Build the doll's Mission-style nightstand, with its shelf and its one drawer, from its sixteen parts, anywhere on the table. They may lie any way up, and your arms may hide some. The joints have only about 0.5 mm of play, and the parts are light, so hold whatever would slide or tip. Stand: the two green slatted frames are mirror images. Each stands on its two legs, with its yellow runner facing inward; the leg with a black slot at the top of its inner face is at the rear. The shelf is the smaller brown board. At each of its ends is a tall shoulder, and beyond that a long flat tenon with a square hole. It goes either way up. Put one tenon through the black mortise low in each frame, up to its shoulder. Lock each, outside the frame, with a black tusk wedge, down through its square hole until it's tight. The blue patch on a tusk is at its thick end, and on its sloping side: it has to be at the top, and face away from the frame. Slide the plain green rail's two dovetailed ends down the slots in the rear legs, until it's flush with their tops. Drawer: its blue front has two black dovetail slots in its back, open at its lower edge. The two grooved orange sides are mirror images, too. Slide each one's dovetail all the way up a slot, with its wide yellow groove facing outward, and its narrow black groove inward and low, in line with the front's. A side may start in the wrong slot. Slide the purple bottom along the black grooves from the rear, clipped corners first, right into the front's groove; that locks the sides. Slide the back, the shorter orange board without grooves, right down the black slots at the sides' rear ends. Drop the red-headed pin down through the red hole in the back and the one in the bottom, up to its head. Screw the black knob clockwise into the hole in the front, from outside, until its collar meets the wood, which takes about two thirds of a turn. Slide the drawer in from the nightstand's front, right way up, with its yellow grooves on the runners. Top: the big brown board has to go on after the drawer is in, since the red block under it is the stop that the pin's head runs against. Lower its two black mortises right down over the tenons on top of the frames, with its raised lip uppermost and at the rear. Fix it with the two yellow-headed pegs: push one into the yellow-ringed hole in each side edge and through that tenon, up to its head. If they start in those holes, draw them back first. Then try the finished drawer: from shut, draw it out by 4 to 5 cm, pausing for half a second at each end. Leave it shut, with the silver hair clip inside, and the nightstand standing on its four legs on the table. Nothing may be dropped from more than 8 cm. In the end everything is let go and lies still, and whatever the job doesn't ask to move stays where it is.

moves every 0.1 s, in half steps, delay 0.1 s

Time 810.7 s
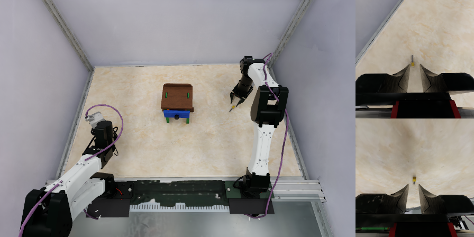C561 R577706385500600500577500436028 L411700343457552574586499551029

R499496502 L489520495499490504500
R498496503 L491514496498492503500
R498496503 L494510498499494502500
R498496503 L495510497499494502500
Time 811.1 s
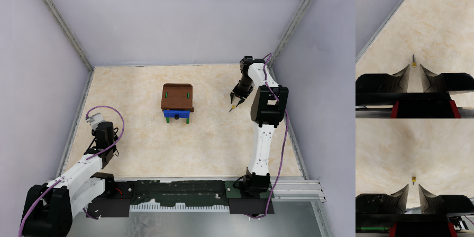C561 R577706385501600500577499436028 L410702343456552573585500552029

R498496503 L495510497499494502500
R499496502 L495510497499494502500
R499496502 L496510495
R497496501 L498508496
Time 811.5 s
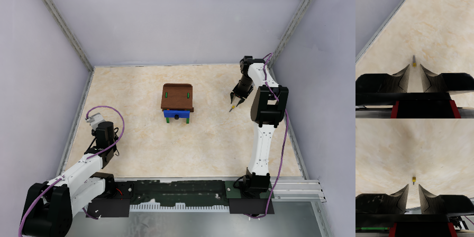C561 R577706385501600500577500436028 L409702342454552572584500554029

L499504497
hold
hold
hold
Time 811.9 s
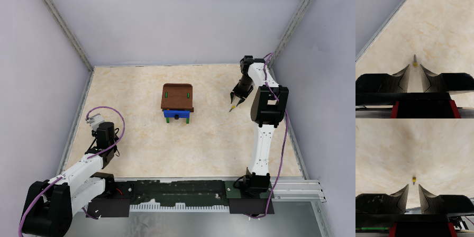C561 R577706385501600500577500436028 L409703342453551572584500555029

R498510499501502498500
R498518499
R497526498504504498500
R498524496
R498522499504504498500
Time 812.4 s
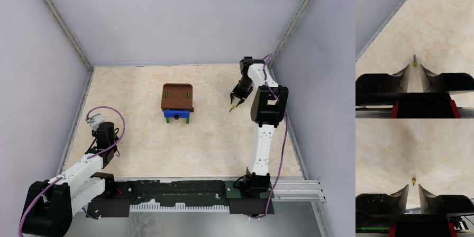C561 R577709384501600499577499436028 L409703342453552572584500555029

R500512507508506496500
R501510510509506497500
R502514504508506496500
R503510502508506496500
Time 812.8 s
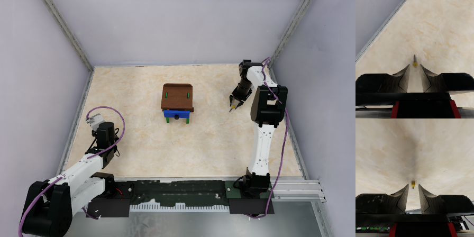C561 R577712384501600499577499436028 L409703342453552572584500555029

R501504506508506496500
R503496507508506496500
R503496507508506496500
R503496507508506496500
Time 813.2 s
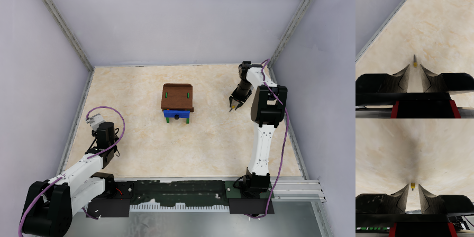C561 R577713384501600499577499436028 L409703342453552572584500555029

R503496507508506496500
R503496507508506496500
R503496507508504496500
R503496507505502496500
R503496507
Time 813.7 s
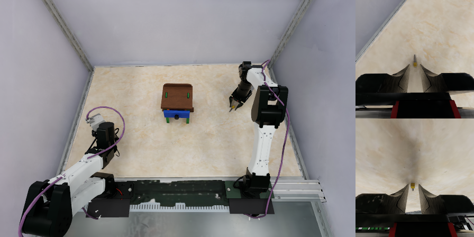C561 R577713384501600501575500434028 L409703342453552572584500555029

R503498507
R501498506
R501498506
R501498506
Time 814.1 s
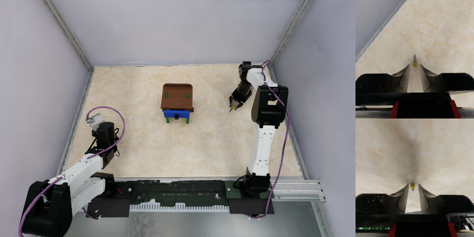C561 R577713384502600501575499433028 L409703342453552572584500555029

R501498506
R502498504
hold
hold
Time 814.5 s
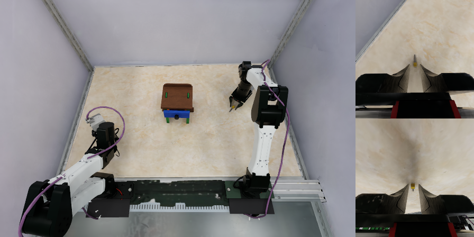C561 R577713384503600502575499433028 L409703342453552572584500555029

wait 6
R499496502507500497500
R498492503513498492500
R496492502510498492500
R494494501507498493500
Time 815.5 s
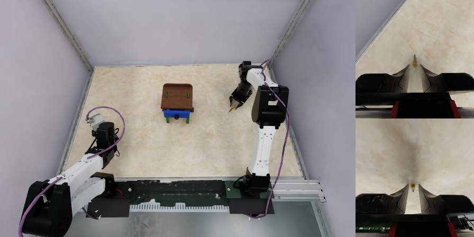C561 R578712385506600507575500434028 L409703342453552572584500555029

R494496498
R495498489
R496498485
R493498481
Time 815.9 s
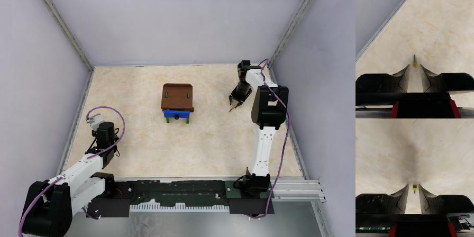C561 R578712387508599510575501434028 L409703342453552572584500555029

R494496484
R494496487
R495496489
R497498491
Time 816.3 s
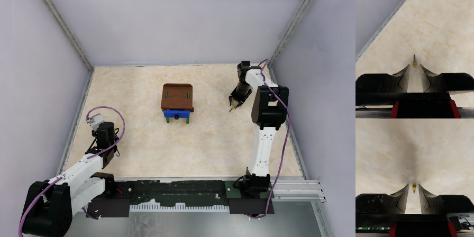C561 R577712386508599509576500435028 L409703342453552572584500555029

R498498492
R498500496
hold
hold
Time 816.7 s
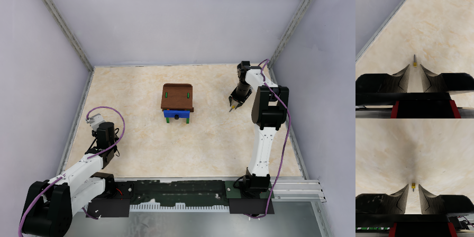C561 R577712385508599508576499435028 L409703342453552572584500555029

hold
hold
R499500502501502503471
R499500502501502503471
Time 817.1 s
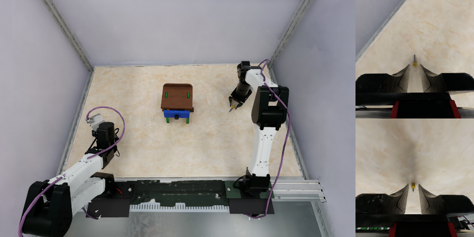C561 R577712385508599508576499435024 L409703342453552572584500555029

R499500502501500503482
R499500502501500503491
R499500502502500501490
R501500503502500501490
R502482501
R502466501
R502448501
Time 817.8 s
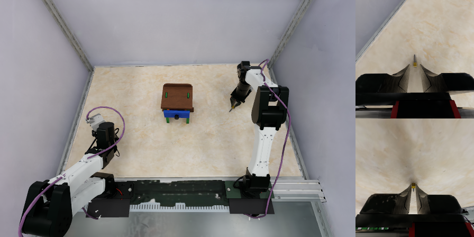C561 R577712385507599507575499434010 L409703342453552572584500555029

R502434504
R503442507
R502460504
R503478499
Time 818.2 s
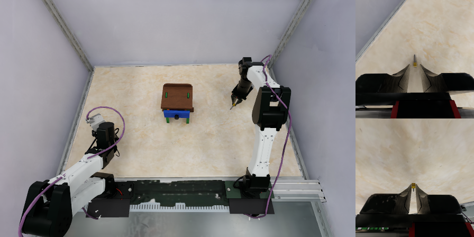C561 R577705385507599508575500434010 L409703342453552572584500555029

R502490501
R502490504
R503492507
R503494507
